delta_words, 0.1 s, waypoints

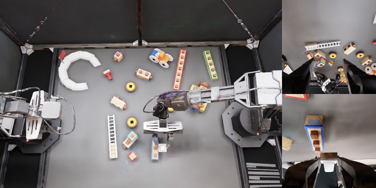R 81 847 54, 3 79 -62, 100 -3 1, 30. L -292 695 135, 40 91 0, -2 1 100, 51. Camera 925, -1 95 31, 100 1 0

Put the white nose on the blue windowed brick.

R left 23 up 18 tipnear 5 cw 2 tipleft 4 close 30 L right 0 tipaway 0 open 1
